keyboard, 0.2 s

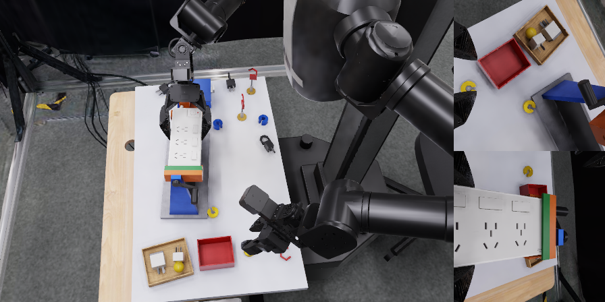R -119 978 651, -1 71 -70, -100 -1 0, 86. L 52 1001 375, -44 87 24, 49 0 87, 37. Camera 1192, 0 85 53, 100 0 0

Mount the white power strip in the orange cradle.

R> z6
